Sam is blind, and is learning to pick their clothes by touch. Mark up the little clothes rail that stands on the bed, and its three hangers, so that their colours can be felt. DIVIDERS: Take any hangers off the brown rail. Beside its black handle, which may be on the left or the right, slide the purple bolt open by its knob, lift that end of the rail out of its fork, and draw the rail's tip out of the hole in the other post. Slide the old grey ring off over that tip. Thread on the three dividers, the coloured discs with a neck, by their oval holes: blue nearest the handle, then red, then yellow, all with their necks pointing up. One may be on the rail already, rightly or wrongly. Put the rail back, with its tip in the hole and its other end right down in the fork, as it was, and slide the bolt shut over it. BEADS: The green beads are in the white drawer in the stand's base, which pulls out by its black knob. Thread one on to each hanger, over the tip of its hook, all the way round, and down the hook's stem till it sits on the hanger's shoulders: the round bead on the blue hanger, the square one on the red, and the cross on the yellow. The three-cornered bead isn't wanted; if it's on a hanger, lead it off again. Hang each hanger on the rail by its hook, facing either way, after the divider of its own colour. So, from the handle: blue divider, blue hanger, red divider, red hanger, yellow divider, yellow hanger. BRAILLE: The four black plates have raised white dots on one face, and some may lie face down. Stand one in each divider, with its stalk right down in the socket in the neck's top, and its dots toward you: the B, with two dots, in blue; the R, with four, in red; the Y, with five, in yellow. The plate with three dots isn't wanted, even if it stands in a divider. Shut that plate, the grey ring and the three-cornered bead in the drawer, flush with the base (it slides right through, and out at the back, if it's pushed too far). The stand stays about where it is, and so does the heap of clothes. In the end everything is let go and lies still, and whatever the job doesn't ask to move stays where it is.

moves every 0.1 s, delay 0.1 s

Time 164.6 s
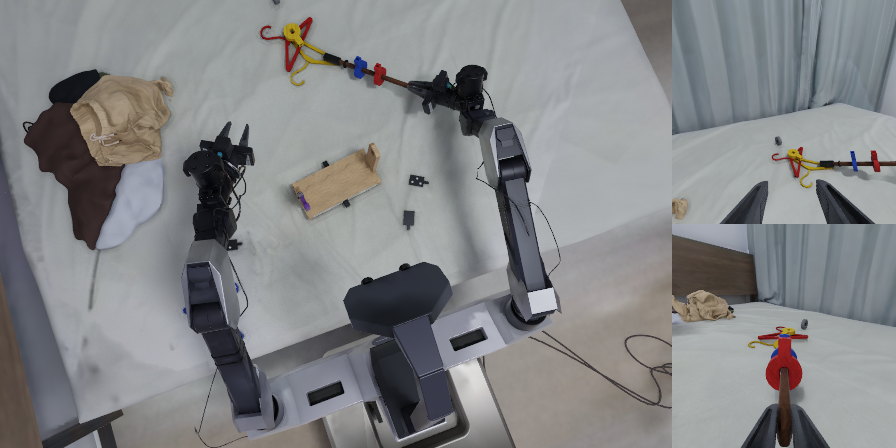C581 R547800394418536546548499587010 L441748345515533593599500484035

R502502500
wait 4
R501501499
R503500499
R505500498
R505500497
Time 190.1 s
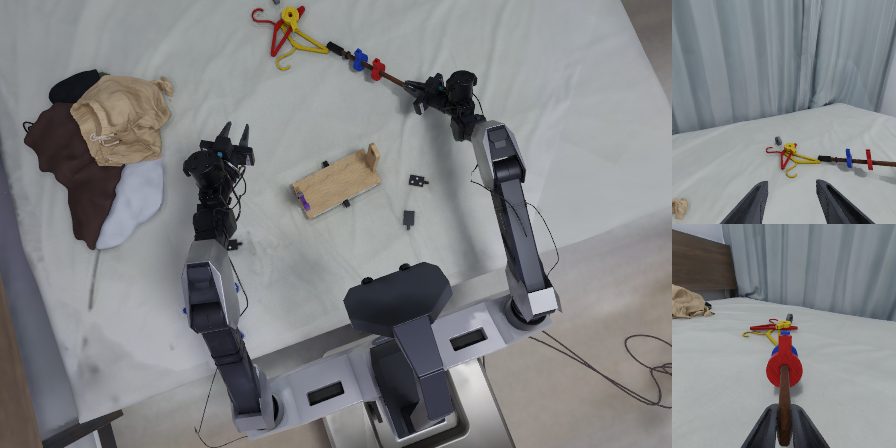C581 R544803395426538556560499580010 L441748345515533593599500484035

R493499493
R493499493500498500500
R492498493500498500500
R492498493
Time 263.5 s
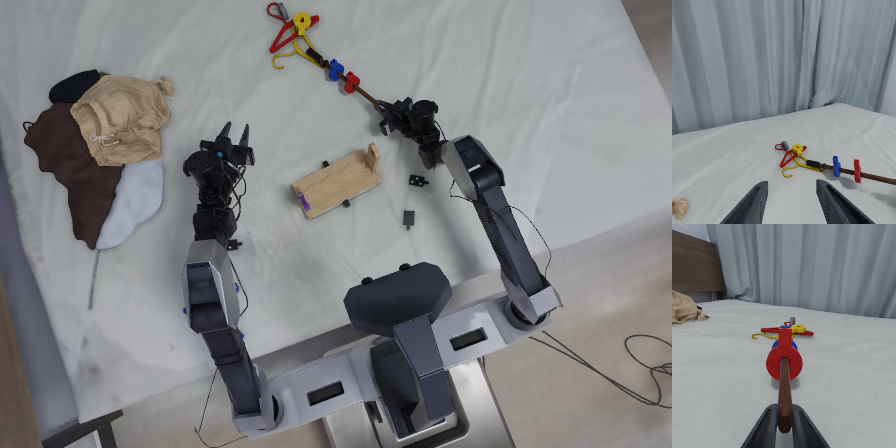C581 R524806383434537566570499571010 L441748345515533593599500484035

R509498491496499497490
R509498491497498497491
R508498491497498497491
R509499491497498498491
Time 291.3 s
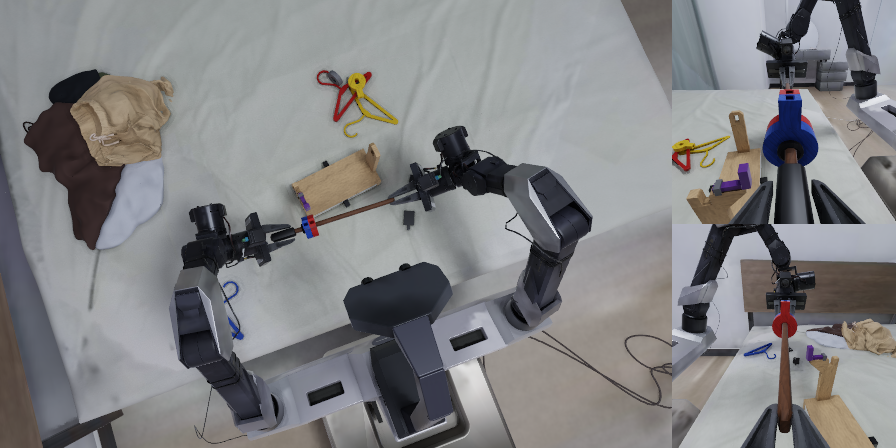C581 R527760302413539471469501595010 L471762284585546527531500405024

L500500500500500500481
L500500500500500500481
L500500500500500500481
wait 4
R500500500500500500531
R501500500500500500531
R501500500501500500523
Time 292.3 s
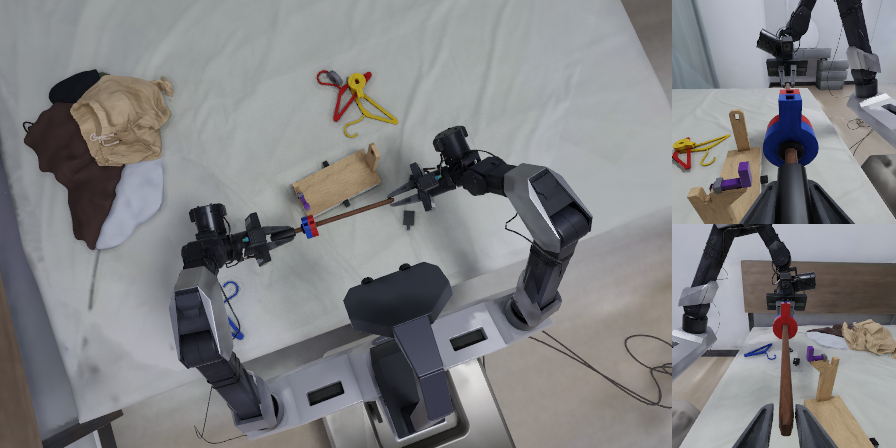C581 R527760302412539471469501595025 L471762284584547527531500405020

R501500500501500500505
R500500500
hold
hold
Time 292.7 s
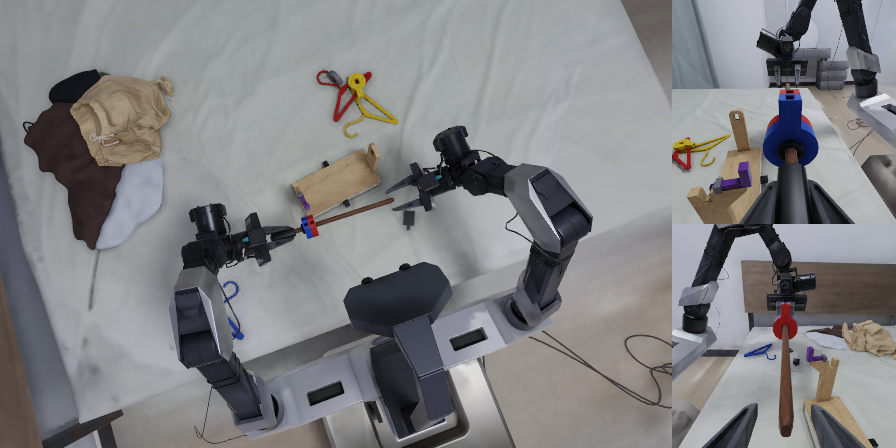C581 R527760302412539471469500595039 L471762284584547527531500405020

R508497502
R515493505
R512484507500500498534
R505477508500500496534
R477480502501498492521
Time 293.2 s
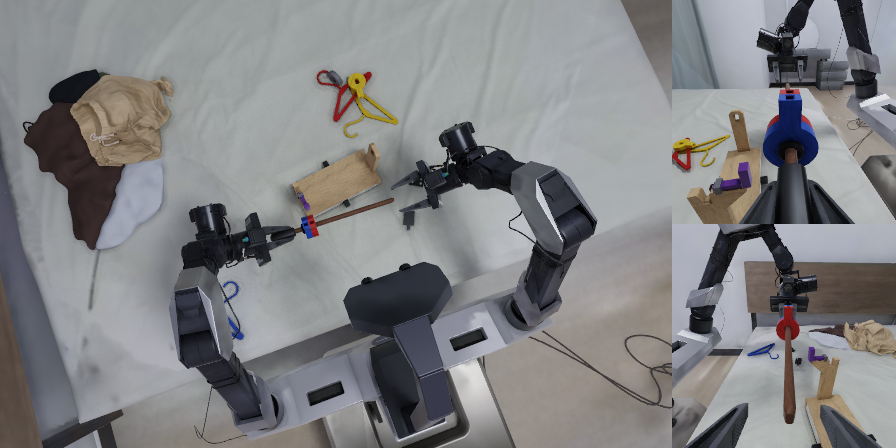C581 R530756303414540470467501594060 L471762284584546527531500405020

R454487496502497488500
R441492484502496490500
R440498479502497491500
R440500474503498493500
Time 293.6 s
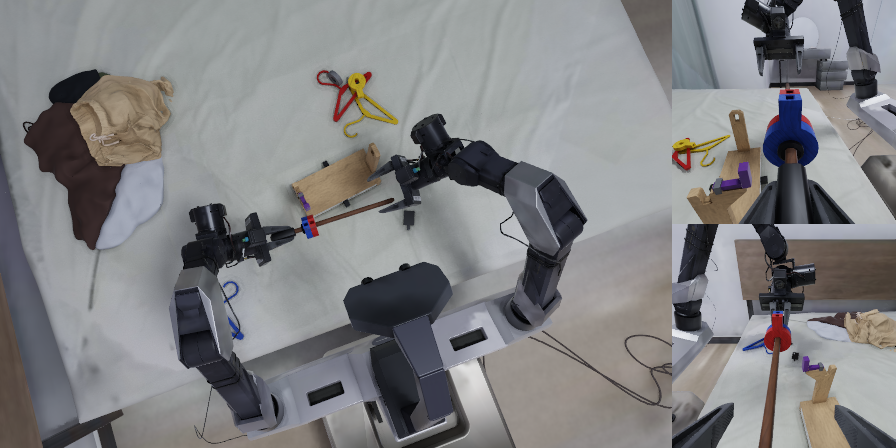C581 R514750302421554472468502595073 L471762284584546527531500405020

R441500471503499495500
R453505472502499497500
R463510476502500498500
R481510486
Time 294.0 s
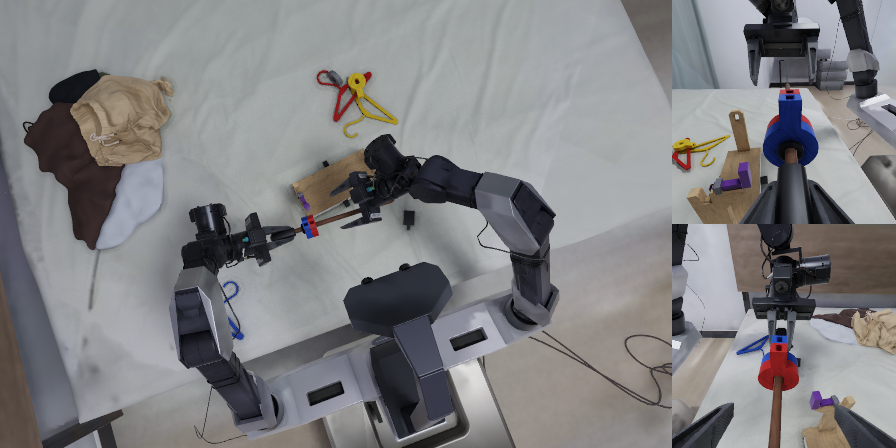C581 R495750294424560475469500595073 L471762284584546527531500405020

R492505493
R499502499
hold
hold
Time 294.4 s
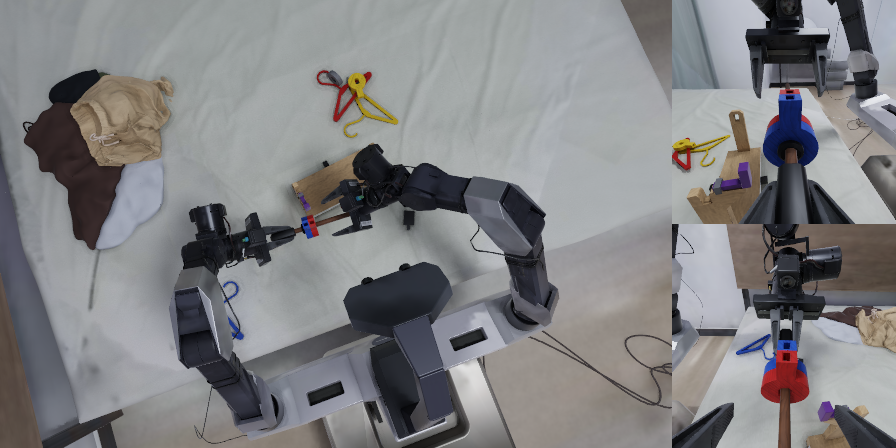C581 R491752291425561475468500595073 L471762284584546527531500405020

hold
R494504499
R489507497499500500500
R484511494499499501500
R480515492
R479517491
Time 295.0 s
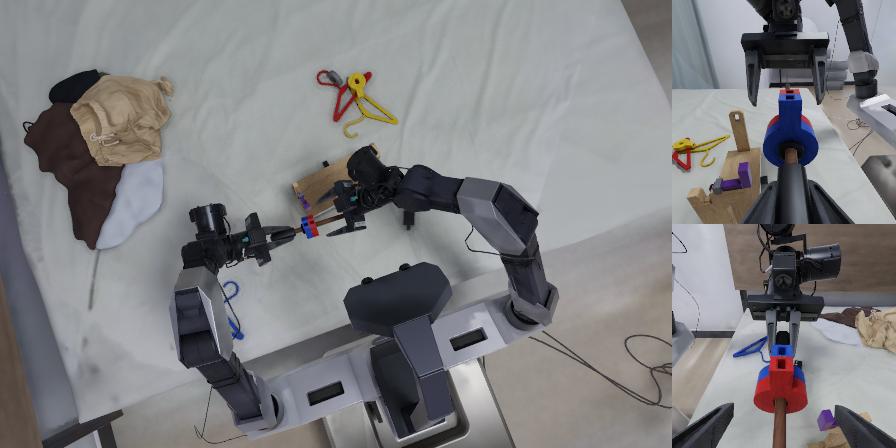C581 R487754290424560475469500595073 L471762284584546527531500405020

R479518491500499500500
R482517492
R485514493
R492508495499499500460
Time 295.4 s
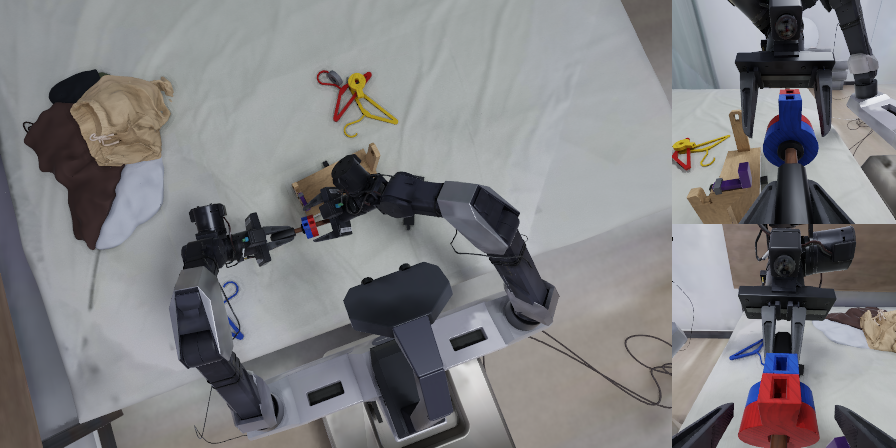C581 R480760288424560475468500595073 L471762284584546527531500405020

R497504497500499500460
R499501499500500500460
R499500500500500500460
R499500500500500500460
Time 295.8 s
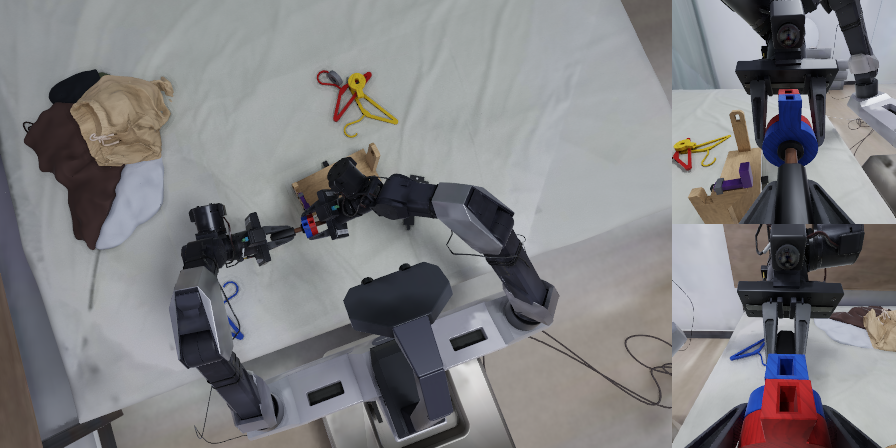C581 R479761287424560474468500595052 L471762284584546527531500405020

R499500500500500500460
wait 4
R504500502
R509500504
R515499506
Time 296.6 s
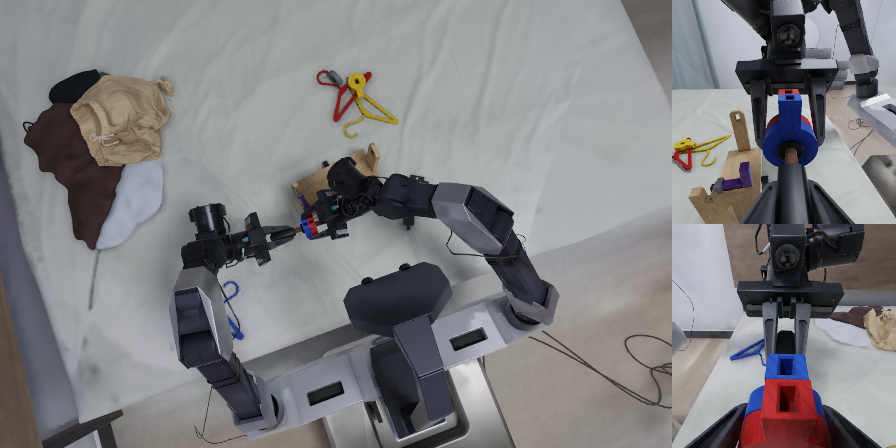C581 R479761287424560474467500595052 L471762284584546527531500405020

R520500508
R519500508
R516500507
R510500505501501500514
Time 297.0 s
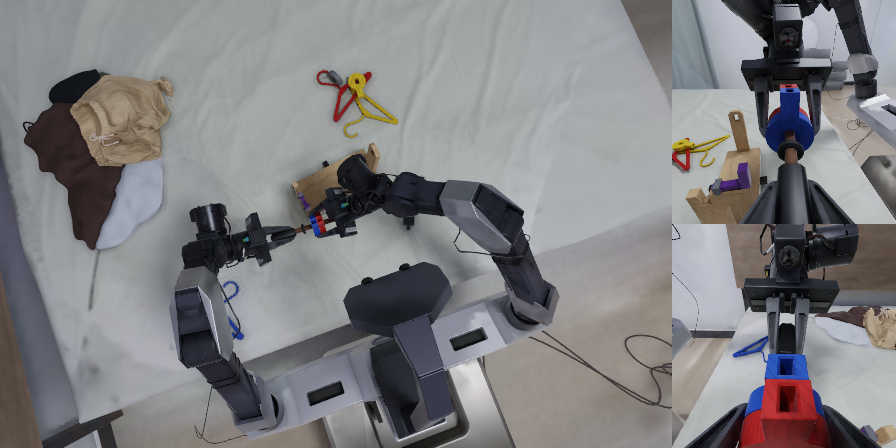C581 R484761288424559473467500594052 L471762284584546527531499405020

R506501504500501500513
R504501503500500500510
R503500502
R503500501
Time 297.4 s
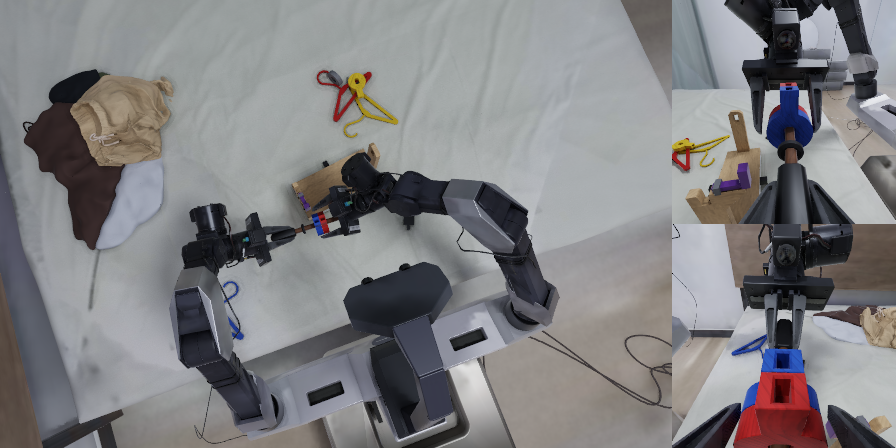C581 R485761289424559474468500595063 L471762284584546527531499405020

R503500500
R506500502
R509500503
R511499504
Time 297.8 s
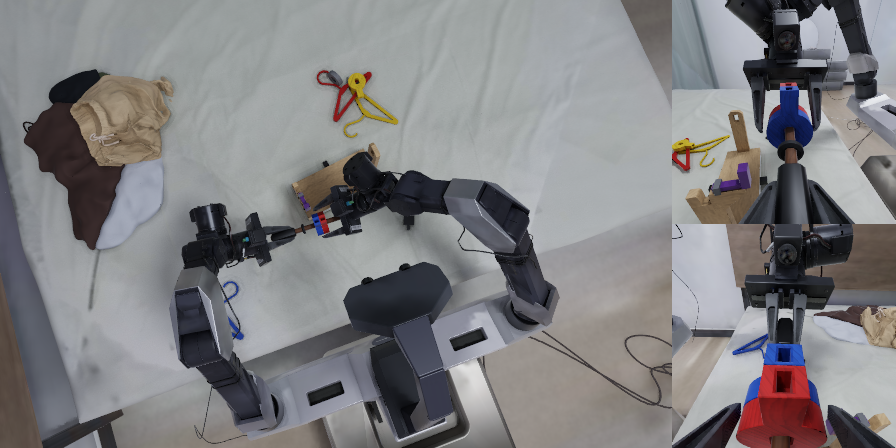C581 R486762290424560474467500595063 L471762284584546527531499405020

R511499504
R507498503500500500460
R502499502500500500460
R500499501501500500460
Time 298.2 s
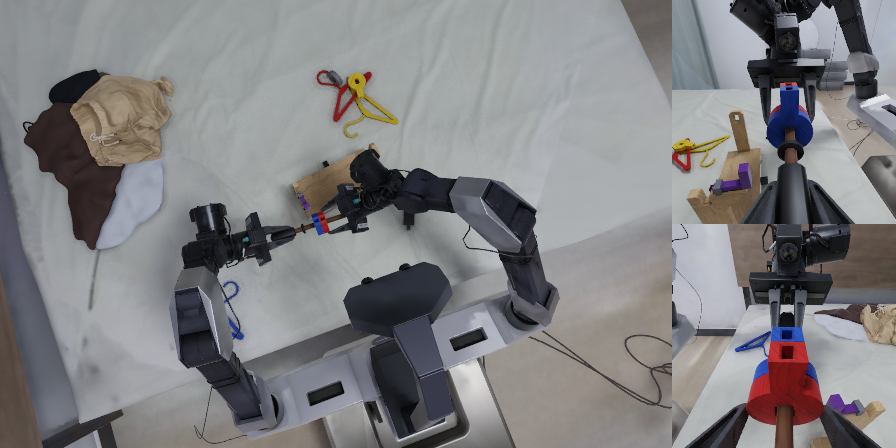C581 R490761290424560473467501594051 L471762284584546527531500405020

R501500501501500500460
R500500501500501500460
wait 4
R506499502
R512499505
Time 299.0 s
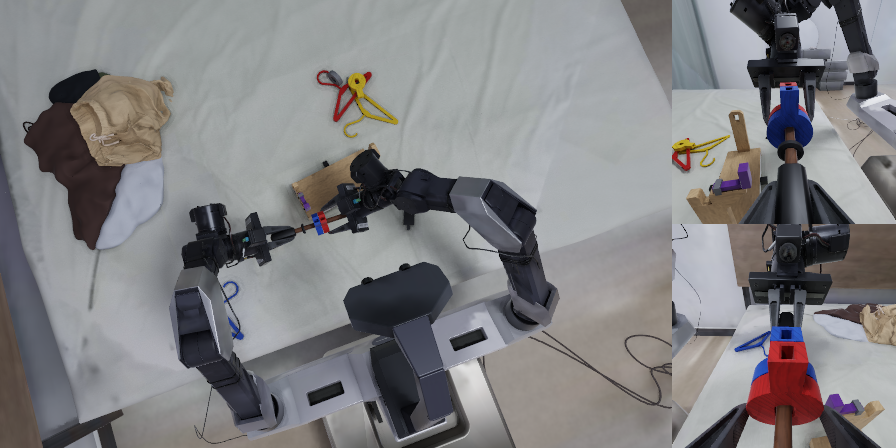C581 R490761291424560474467500595051 L471762284584546527531500405020

R520500507
R524500509
R523500508
R519500507
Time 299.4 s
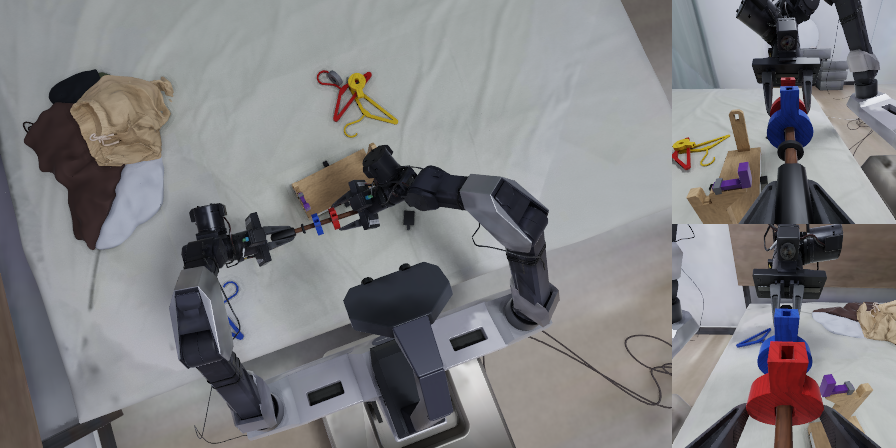C581 R497762293424559474468500595051 L471762284584546527531499405020

R511500504
R504500502
hold
hold
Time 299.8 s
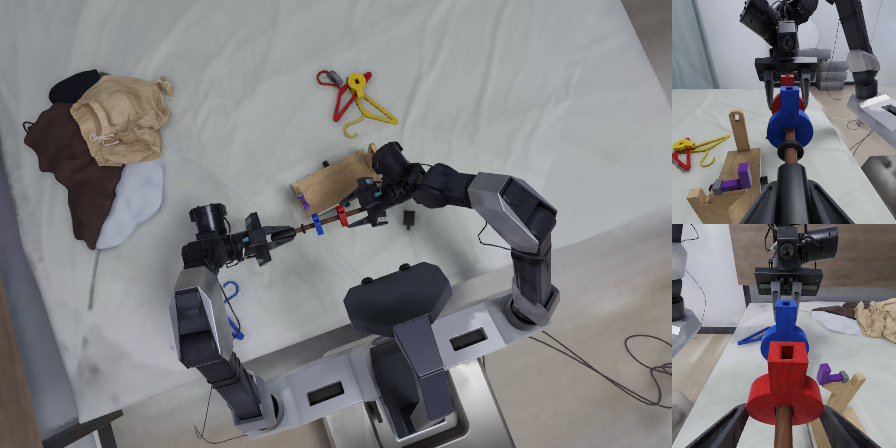C581 R500761294424559474468500595051 L471762284584546527531499405020

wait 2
R505501501
R508501502
R506500502
R502500501
R500500500500500499515
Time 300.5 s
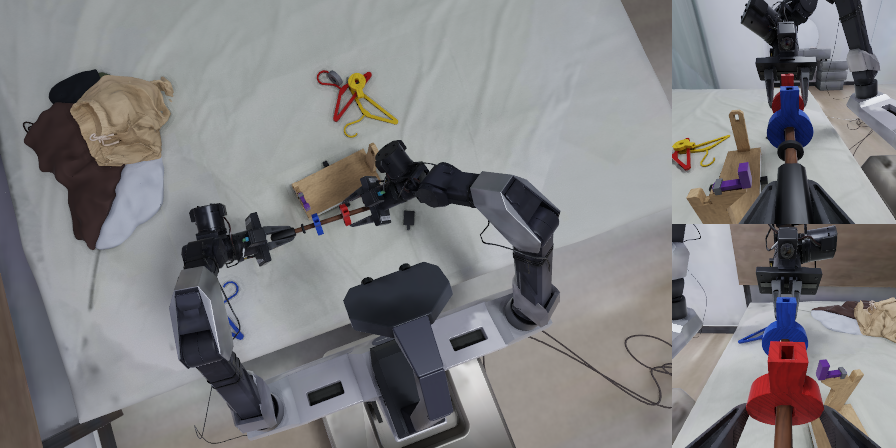C581 R502761295424559474468500595051 L471762284584546527531500405020

R500500500500500499515
R500501500500499500512
hold
hold
